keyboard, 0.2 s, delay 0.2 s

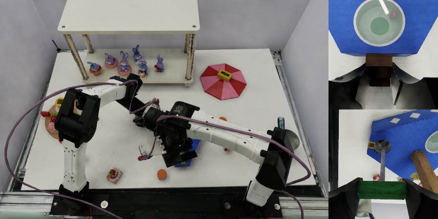R 58 785 340, -2 100 9, -36 -9 93, 66. L -47 905 487, 75 57 -34, -43 3 -90, 32. Camera 942, -1 85 53, 100 1 0

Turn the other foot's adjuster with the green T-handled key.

R> a1 x11 L> x12
